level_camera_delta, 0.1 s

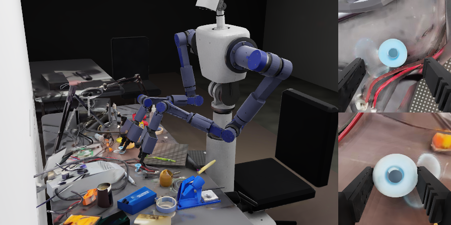R -258 863 1804, -49 82 -29, -50 1 87, 35. L -141 833 1616, -37 93 -8, -20 0 98, 50. Camera 901, 0 34 94, 100 0 0

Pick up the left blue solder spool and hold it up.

R514476512500502500490 L492519498500500500501
